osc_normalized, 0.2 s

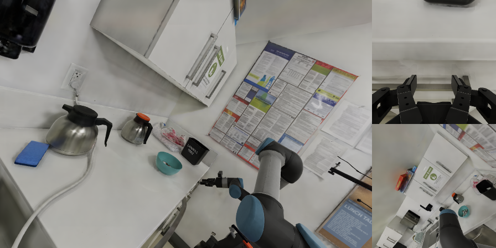R 621 -393 -61, 70 36 -62, 46 -89 0, 56. Camera 55 654 433, 71 -69 -15, -53 -66 52

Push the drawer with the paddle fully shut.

[0.028, 0.011, -0.024, 0.000, 0.000, 0.000, -0.31]
